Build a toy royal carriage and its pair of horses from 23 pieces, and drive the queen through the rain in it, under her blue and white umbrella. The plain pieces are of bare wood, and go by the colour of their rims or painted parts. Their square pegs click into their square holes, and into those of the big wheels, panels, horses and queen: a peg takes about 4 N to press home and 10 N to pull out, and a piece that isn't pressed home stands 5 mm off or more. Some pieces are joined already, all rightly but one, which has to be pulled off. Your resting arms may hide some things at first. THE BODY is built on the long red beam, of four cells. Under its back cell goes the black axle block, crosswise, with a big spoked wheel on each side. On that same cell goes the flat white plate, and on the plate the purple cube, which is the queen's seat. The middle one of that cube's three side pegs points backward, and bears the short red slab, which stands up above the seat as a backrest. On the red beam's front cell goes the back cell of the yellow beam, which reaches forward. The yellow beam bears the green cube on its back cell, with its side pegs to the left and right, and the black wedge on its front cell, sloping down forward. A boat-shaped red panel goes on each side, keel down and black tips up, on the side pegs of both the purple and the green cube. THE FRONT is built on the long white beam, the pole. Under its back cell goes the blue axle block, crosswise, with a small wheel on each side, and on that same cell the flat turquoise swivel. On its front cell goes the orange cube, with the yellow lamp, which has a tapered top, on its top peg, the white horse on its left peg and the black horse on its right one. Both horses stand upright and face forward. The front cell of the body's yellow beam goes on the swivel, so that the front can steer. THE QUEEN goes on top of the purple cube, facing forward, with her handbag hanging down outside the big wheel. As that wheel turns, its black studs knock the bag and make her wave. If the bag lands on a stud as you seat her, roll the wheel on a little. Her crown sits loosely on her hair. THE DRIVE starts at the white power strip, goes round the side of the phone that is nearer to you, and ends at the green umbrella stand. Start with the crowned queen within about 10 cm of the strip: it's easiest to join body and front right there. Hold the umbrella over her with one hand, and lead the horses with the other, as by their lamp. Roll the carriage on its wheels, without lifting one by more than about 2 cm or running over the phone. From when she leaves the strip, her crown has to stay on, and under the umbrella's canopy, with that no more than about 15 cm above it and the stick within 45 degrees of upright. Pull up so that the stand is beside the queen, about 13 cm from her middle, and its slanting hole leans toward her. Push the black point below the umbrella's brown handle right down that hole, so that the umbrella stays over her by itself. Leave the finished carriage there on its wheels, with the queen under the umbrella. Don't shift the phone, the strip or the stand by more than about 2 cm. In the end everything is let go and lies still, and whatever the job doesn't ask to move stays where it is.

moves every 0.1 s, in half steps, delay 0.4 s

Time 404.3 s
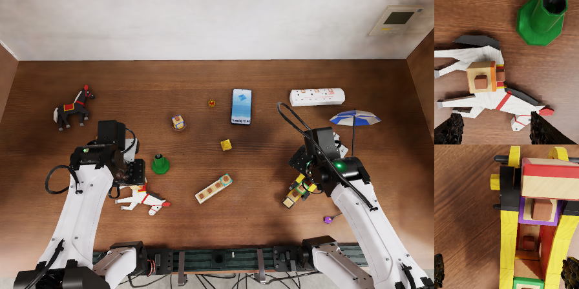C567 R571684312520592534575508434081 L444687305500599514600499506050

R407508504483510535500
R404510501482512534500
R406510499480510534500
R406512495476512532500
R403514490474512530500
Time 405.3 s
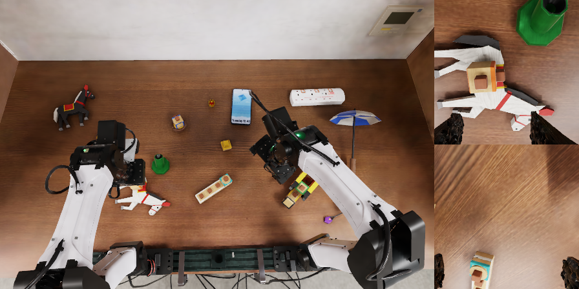C567 R538688316486598511565518426081 L444687305500599514600499506050

R409524475471512521500
R418524474473512519500
R436516477478512517500
R447514480482510511500
R455516483486508511500
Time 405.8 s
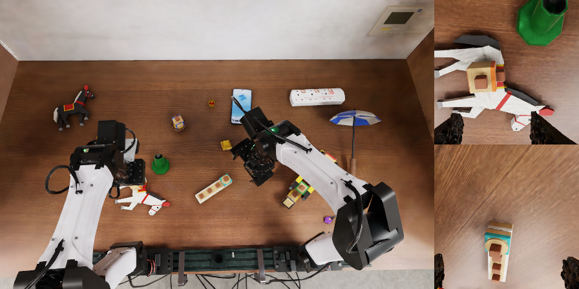C567 R522694313475597496560512421081 L444687305500599514600499506050

R459518484487506509500
R468518482488504507500
R475518480489504503500
R478518481491502502500
R483520480491502502500
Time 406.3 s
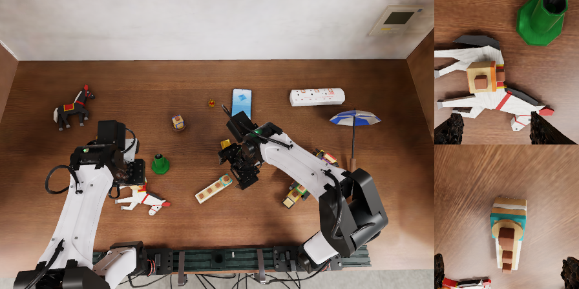C567 R512698310467594488555508417081 L444687305500599514600499506050

R487524480491502502500
R488528478492502500500
R493528473490502499500
R497524474490502497500
R499520475490502497500
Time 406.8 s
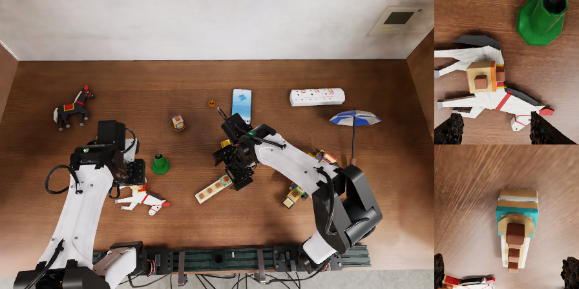C567 R508700310465593486554508416081 L444687305500599514600499506050

R499518477492500498500
R498516479492500498500
R500516479492500498500
R500516479492500498500
R500516479492500498500
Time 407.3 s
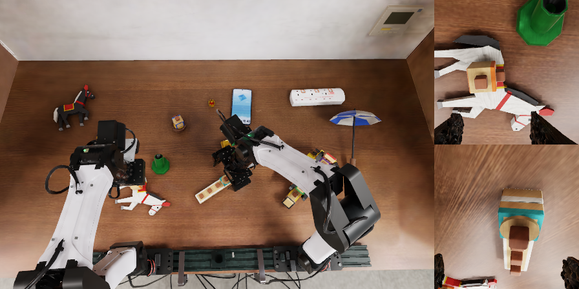C567 R507701310464592486554509416081 L444687305500599514600499506050

R500516479492500498500
R500516479492500498500
R499514481492502498500
R499508489
R497504495
R499502498
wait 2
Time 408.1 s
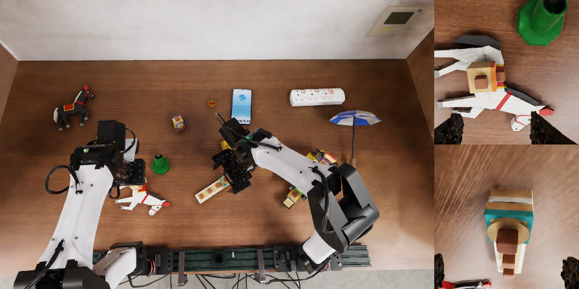C567 R507703308465592484554506416081 L444687305500599514600499506050

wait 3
R493516494498498499492
R490528493497498497492
R491534489493498496485
R494530492493498496488
R495524494497498497494
R495518496
